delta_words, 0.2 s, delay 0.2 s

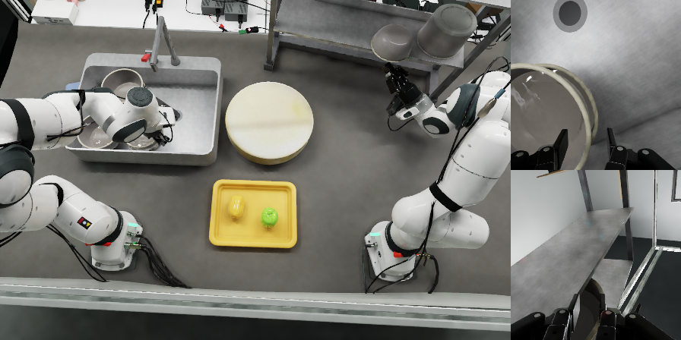R 529 983 802, -70 -39 60, -58 -19 -80, 26. L -380 1108 543, -16 98 9, 84 18 -51, 47. Camera 1220, 1 94 35, 100 -1 0

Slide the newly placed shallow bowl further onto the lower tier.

R left 18 up 31 near 62 cw 10 tipright 15 close 1 L left 4 down 16 away 8 tipaway 1 cw 1 tipleft 1 close 1
